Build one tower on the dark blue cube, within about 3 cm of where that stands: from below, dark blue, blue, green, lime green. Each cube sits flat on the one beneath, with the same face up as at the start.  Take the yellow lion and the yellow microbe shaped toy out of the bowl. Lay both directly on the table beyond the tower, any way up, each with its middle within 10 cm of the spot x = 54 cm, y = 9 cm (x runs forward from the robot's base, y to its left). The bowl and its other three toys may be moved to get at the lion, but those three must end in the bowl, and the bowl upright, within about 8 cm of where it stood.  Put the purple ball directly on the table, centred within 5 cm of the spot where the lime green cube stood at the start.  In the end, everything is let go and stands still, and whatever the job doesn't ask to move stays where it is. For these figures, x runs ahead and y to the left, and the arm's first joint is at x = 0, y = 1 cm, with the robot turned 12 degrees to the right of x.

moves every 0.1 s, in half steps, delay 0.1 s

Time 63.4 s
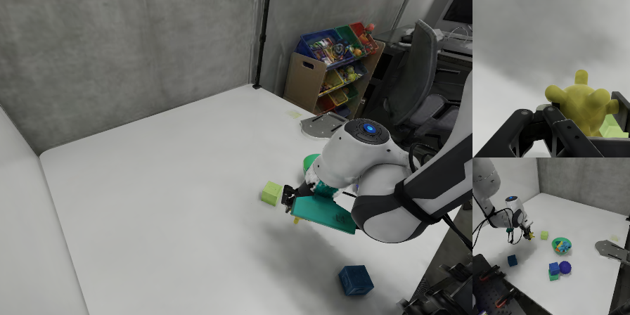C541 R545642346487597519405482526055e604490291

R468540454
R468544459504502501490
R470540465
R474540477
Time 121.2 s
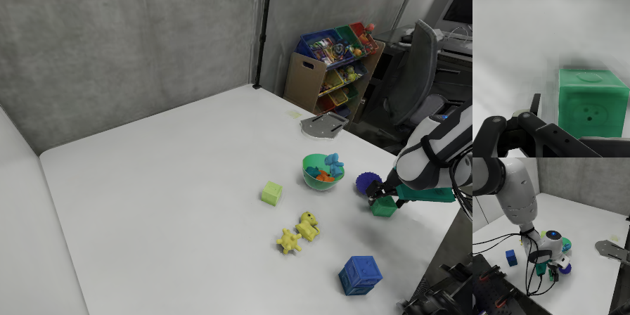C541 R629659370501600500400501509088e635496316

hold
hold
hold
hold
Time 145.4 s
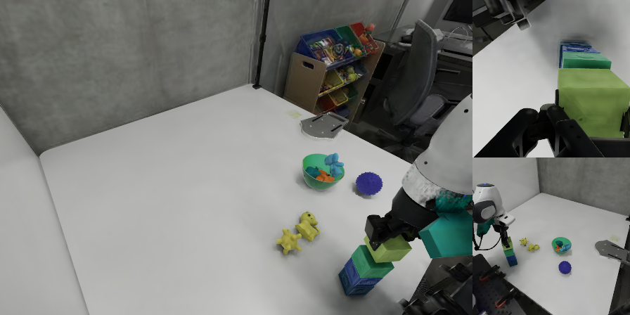C541 R583615311502600500400502493049e641464261

R485494497501508503490
R482492502501508503490
R479490505499508504490
R478490507499506504490
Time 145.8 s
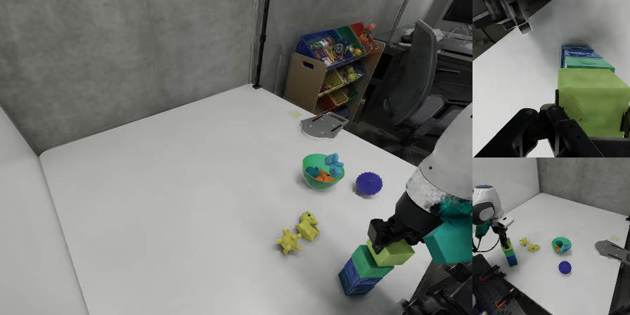C541 R584616309502600500400502493049e641464261

R478490507499506504490
R481490506501506503490
R484494506
R488496507
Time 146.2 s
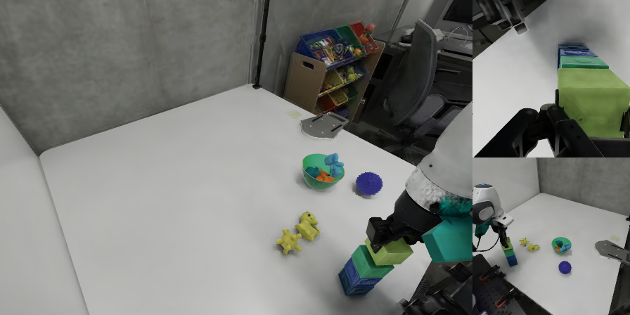C541 R582615310500600500400500496049e641464261

R495500504
hold
R502504501
R503504499
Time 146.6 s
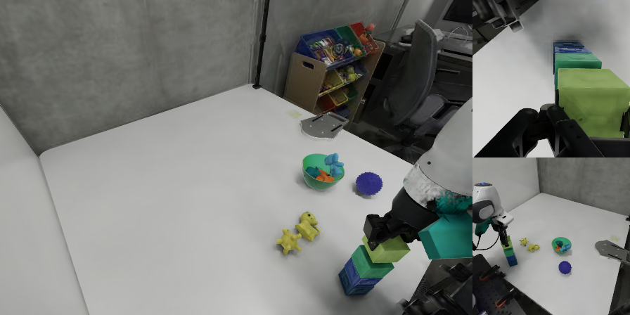C541 R581614310500600501400500497049e641464261

R503504499
R503504499
R503504499
hold
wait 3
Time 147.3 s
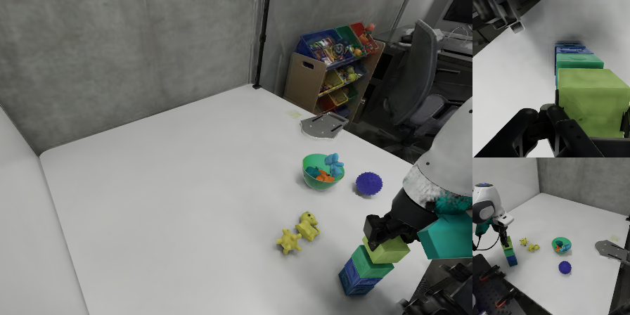C541 R581615310500600500400500497049e641464261

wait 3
R500504500
R500510500
R500516500
R499518502
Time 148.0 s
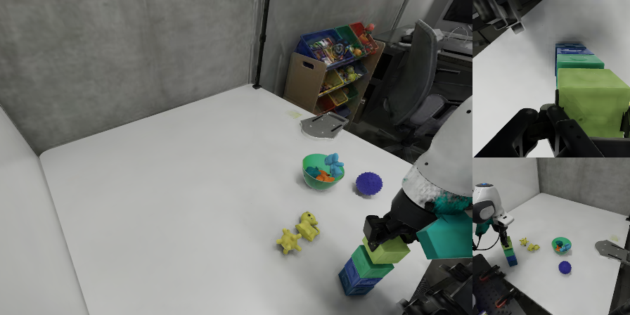C541 R581615310501600499400501497049e640464262

R498518503
R495516507
R493514507
R493510507
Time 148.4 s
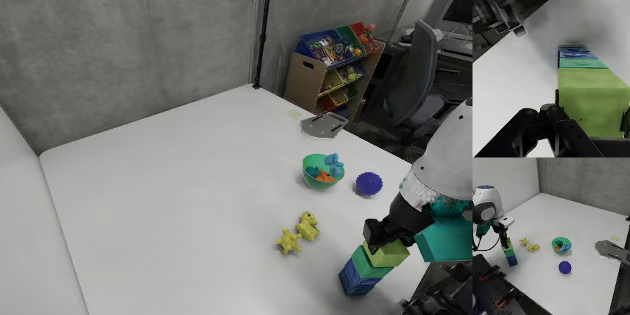C541 R582617309502600498400502497049e638464263

R493508507504498505490
R494506508504498505490
R495504507504498505540
R495504507504498505540
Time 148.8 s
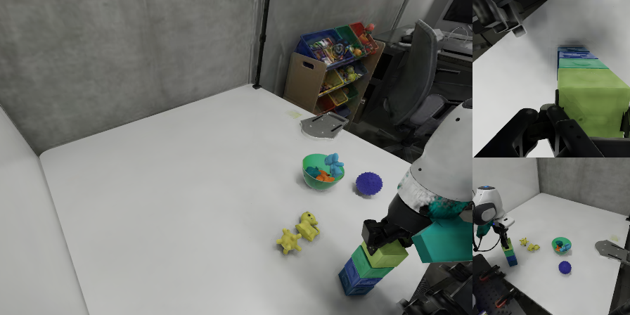C541 R582618310502600498400502497049e638464264

R495502507504498505540
R497504505503498502532
R502504501502498501523
R503502499502498501514
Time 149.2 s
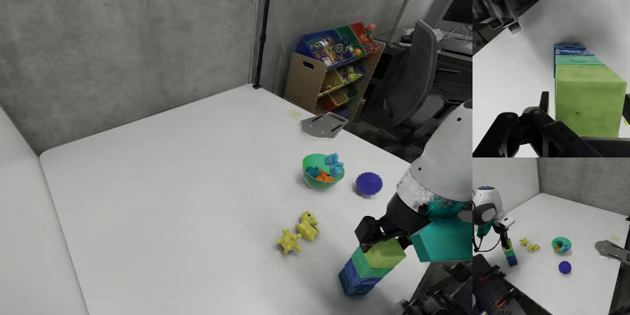C541 R581618310500600499400500497083e637465264

R504502498502498501505
R506500499
R506500499
R503498499
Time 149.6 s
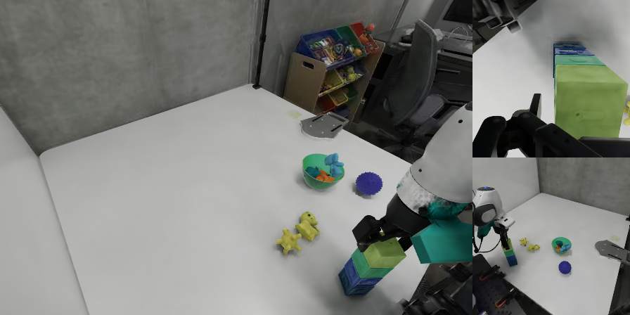C541 R581619310500600500400500496088e637465264

hold
R502496501
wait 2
R508472510
R513446521
R531422550
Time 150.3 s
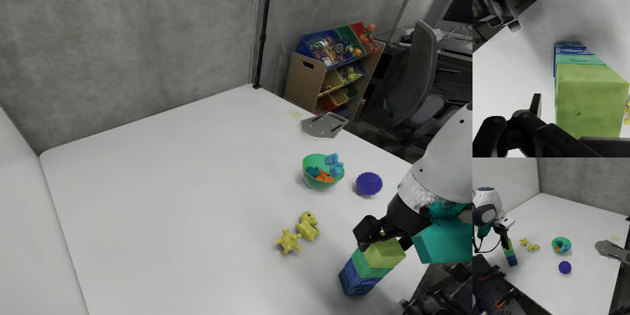C541 R581617312499600501400499496088e639464263

R547406576498496499500
R556422589497496498500
R554446591497494498500
R549470584496494495500
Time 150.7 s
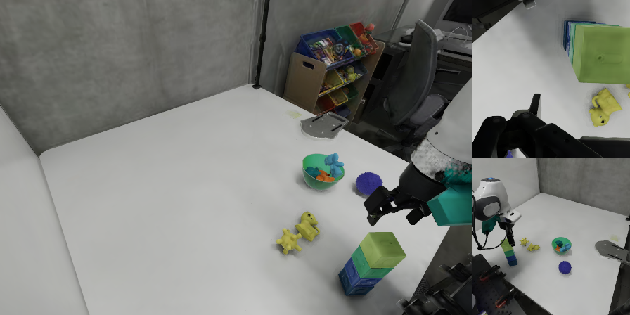C541 R588606324498600502400498495088e646463259

R534488560496494495500
R530500559495494494500
R530510566493494495500
R536518578493492495500
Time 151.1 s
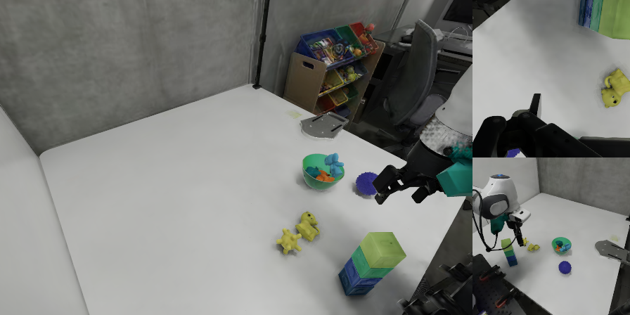C541 R594604333498600503400498492088e648463260

R529518568493494495500
R529524571493494495500
R527528574493494495500
R530532584495494497500
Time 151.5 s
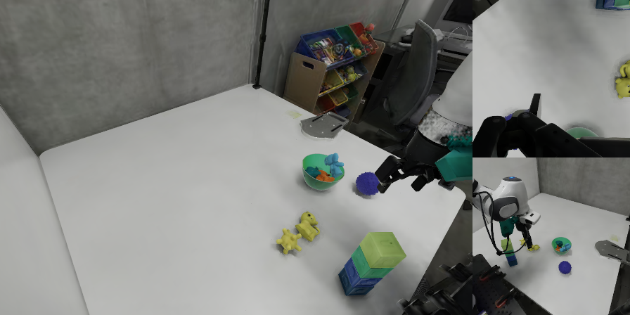C541 R601606343499600502401499489088e645464266

R522528571495496497500
R521534575496496499500
R520538577496496499500
R523542586497496501500
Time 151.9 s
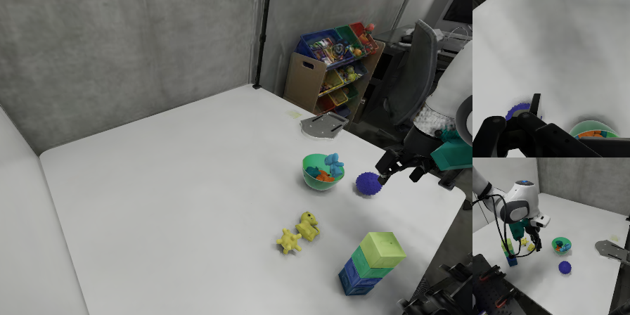C541 R607609353500600501401501486088e642466273

R518538573
R518542576497496501500
R519546578497496501500
R522550585496494502500
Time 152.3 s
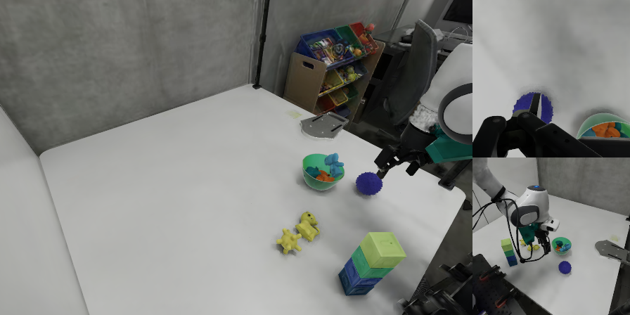C541 R612614362501600501401501484088e639469281

R515544573
R517550575
R516556576499496502500
R518560583
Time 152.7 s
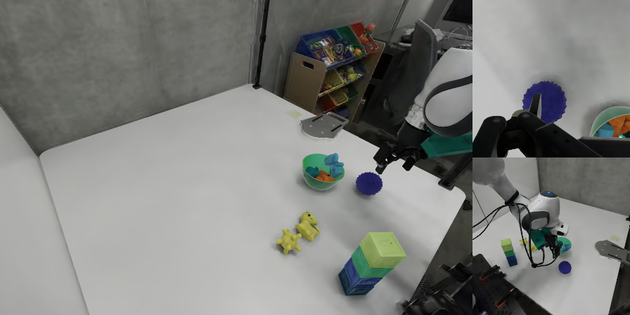C541 R618619372501600501402501481088e637473290

R510554570
R509560569
R504564566
R500564563
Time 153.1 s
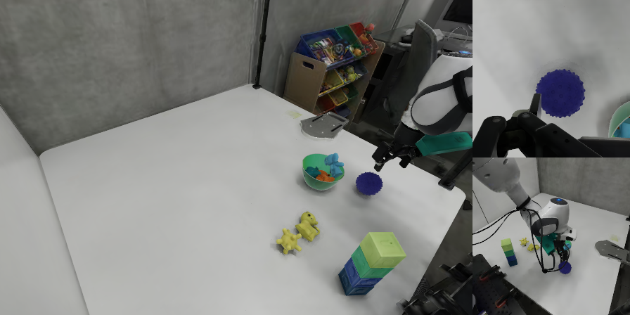C541 R623625381502600501402502480088e635478298

R499562558
R494552547
R490546539
R487540533
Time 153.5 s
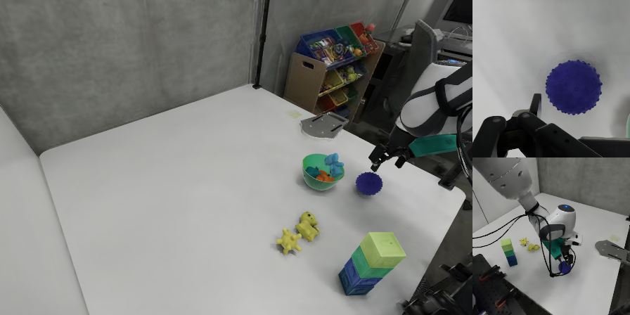C541 R626631386502600501402502480088e635484305

R485536529
R485534526
R484534523
R485532521
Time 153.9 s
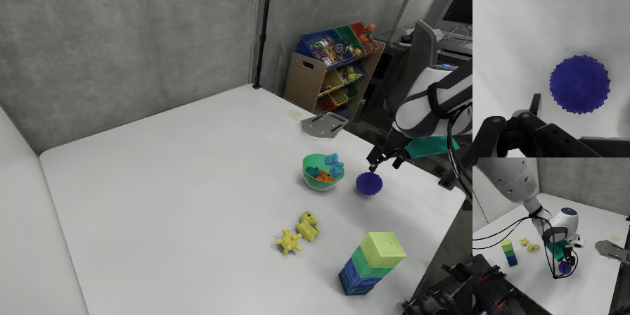C541 R627635389502600501402502480088e634486308

R485532521
R485530519
R483526518
R481520514
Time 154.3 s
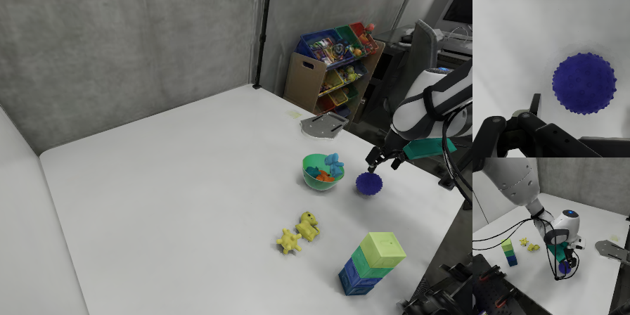C541 R627637390502600501402502480088e634488309

R480516511
R480514511
R480514511
R484514509
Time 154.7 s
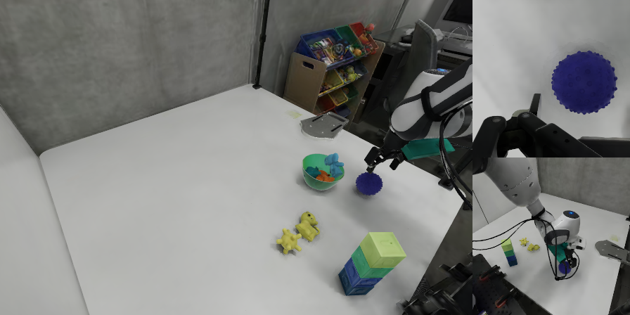C541 R627638391501600501402501480088e634489310

R489510505
R496506502
hold
hold
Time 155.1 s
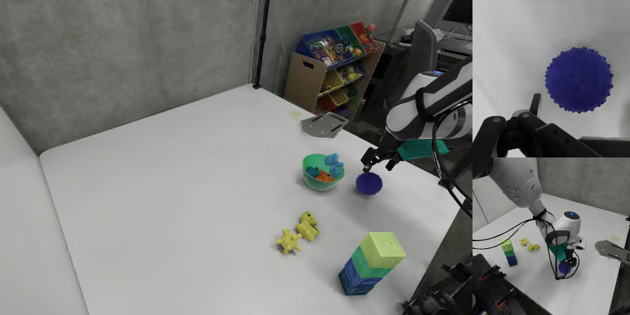C541 R625640392500600500402500480088e634491312

R501496498
R499496497
R499496497
R499496497
R499496497
R499496497
R499496497
R499496497
R499496497
R499496497
R499496497
R499498497
R501498496
R501498496
R501500496
R500518493
R501538491
R501554491
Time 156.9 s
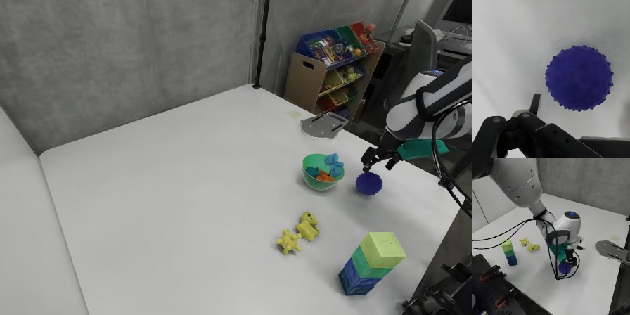C541 R625640392500600500402500480088e634491312

R502568497
R502572504
R502570511
R501554516
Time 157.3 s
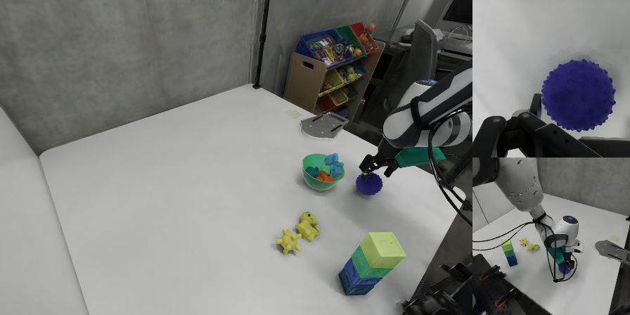C541 R625647388500600498402500480088e633494314

R501548520
R501542523
R500540522
R500534522
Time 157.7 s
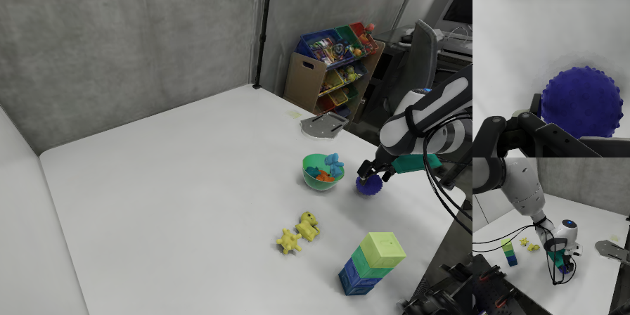C541 R625651388500600498402500480088e633497316

R500534522
R500536522
R501538520
R501540520
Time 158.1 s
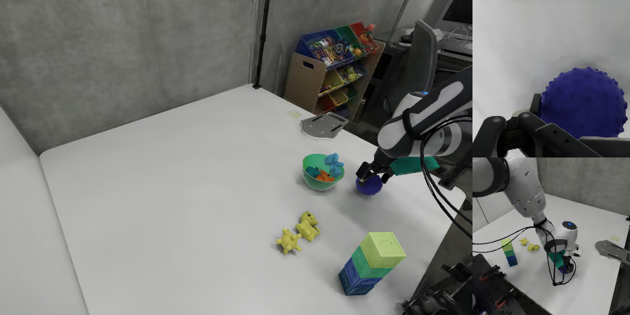C541 R625653389500600498402500480088e632499318

R501534520
R499528519
R499522519
R499520519
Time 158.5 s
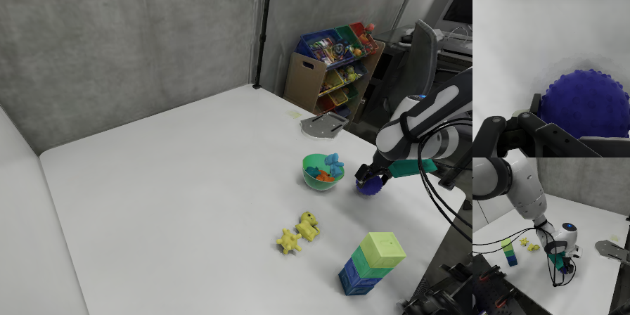C541 R625655389501600498402500480088e632500319

R499520519
R500520517
R500518514
R499514509
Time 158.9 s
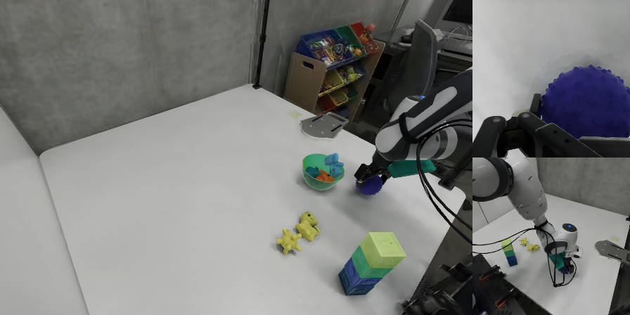C541 R625656390500600500402500480088e632502319

R499508504
hold
hold
R500494500
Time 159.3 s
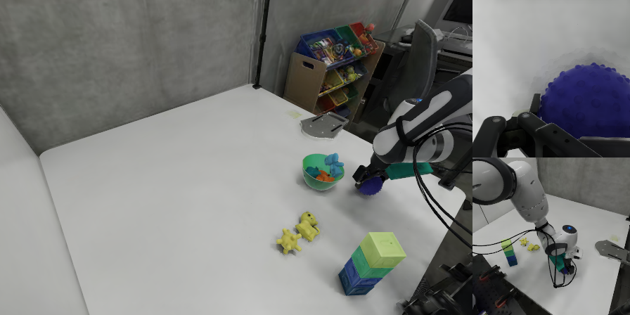C541 R625658391500600500402500480088e632503320

R501494498
R501496498
R502496497
R501496496
R501496496
R501496496
R501496496
R501496496
R501496496
R501496496
R501496496
R501496496
R501498496
R501498496
R501500496
hold
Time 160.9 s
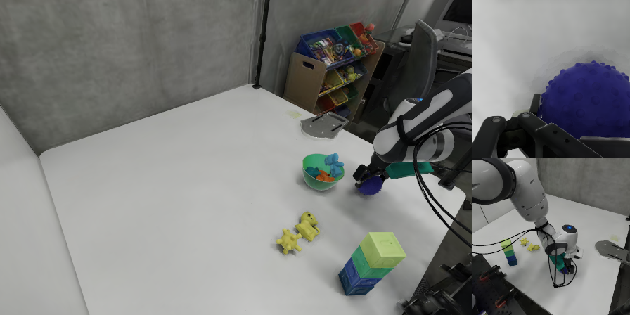C541 R625657391500600501402500480088e632503320

hold
hold
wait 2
R500500500498498499460
R500500500498498499460
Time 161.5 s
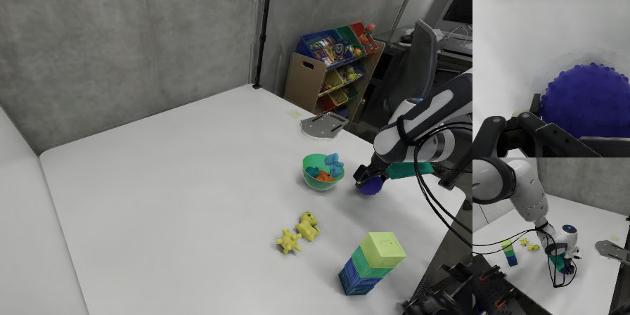C541 R625657391500600500402500480085e632502320

R500500500498500499460
R501508498498500499460
R501508498498500499460
R500506500498500499460
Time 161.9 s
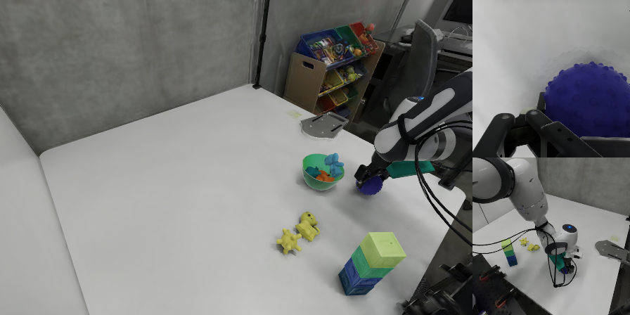C541 R625657391500600500402500480078e632502320

R499506502
R499506502
R501506503
R501506503
R499484502
R498462503
R493422503
R491384503
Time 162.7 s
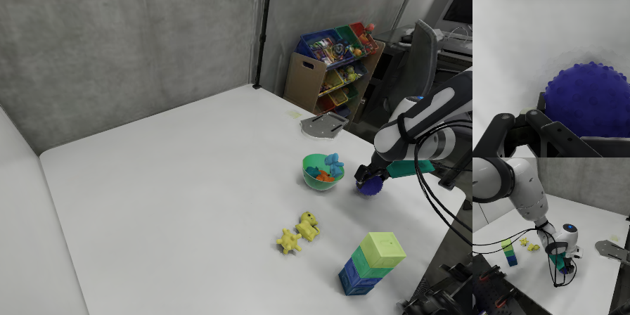C541 R624655391500600499402500480078e632500318

R480348501503494499490
R471328492503488499490
R453328480503484499490
R440336471503480499490
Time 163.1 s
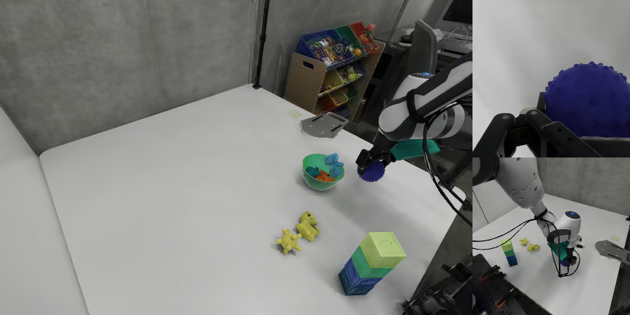C541 R619635393500600499404500473078e632491311

R419360466503480499490
R403380465503478499490
R402414467501480498490
R405440472501484498490
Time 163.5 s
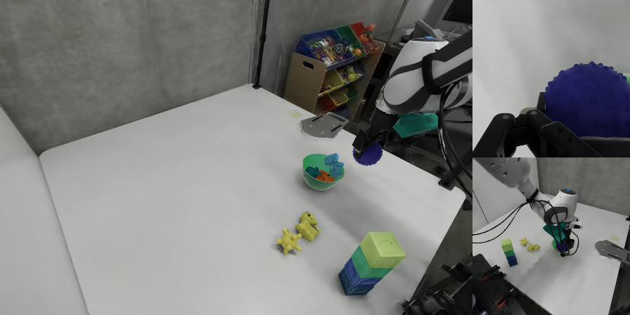C541 R604617390500600499408499461078e631482301

R413456479503486499490
R442470492503492499490
R441478498503492499490
R435484499503490499490
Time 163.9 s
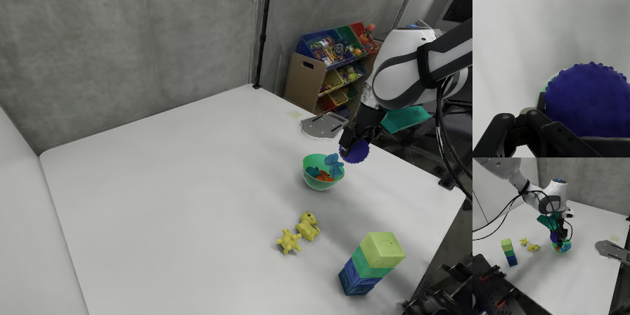C541 R592614386500600498411499454078e628480297

R421488499503488499490
R433492503503492499490
R429504505504490498490
R425514507504490498490
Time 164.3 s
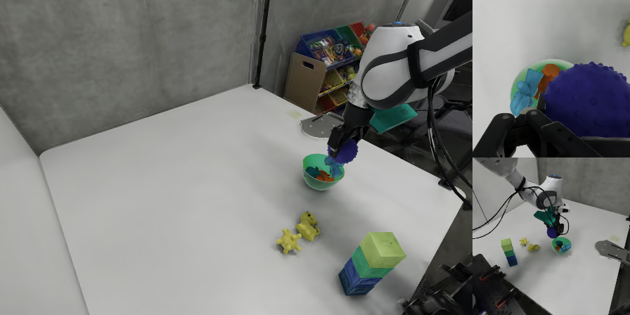C541 R581613384500600498414499448078e625481297

R416520506503488499490
R431516509503492499490
R431522509503492499490
R428526509503490499490
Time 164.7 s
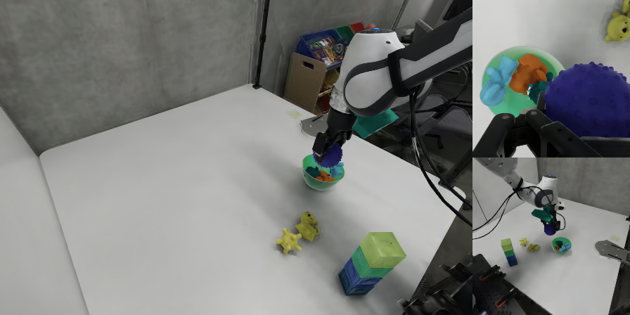C541 R570616382500600498418499443078e621485299

R419532508503488499490
R434526511503492499490
R432532511503492499490
R432538511503490499490
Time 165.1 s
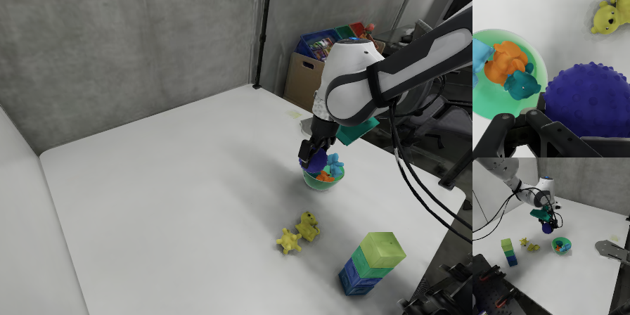C541 R561621380500600498422499438078e617489301

R424546511503488499490
R439536511503492499490
R438544513504494501490
R438552513
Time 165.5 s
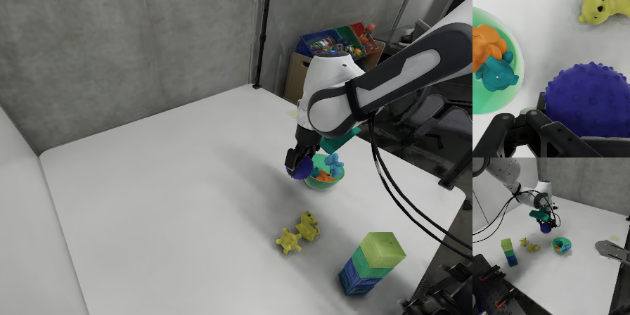C541 R552627379501600498426499433078e612495304

R432560514504498501490
R444548515
R447558517
R450564519505502503490
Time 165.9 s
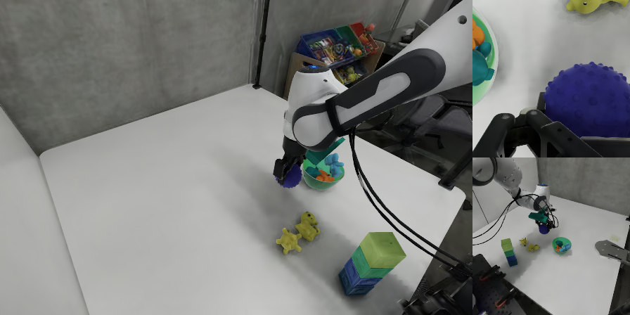C541 R544637377502600497428499431078e606503306

R452568520505502503490
R456560521507502505490
R460554523507504505490
R464544524508504506490
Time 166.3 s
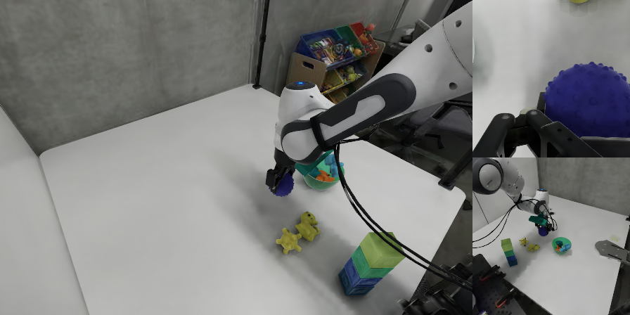C541 R540647377503600496428499431078e603511308

R469536525508504506490
R473530522508504506490
R475524522508504506490
R478516521508502506490
